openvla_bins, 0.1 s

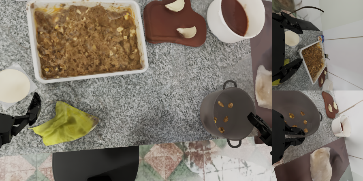R 514 114 951, -20 -54 82, 90 23 38, 8. L -329 -10 586, 0 -73 68, 94 24 26, 105. Camera 852, 31 -10 -95

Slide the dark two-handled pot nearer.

111 123 123 131 126 121 0 128 128 128 128 128 128 255
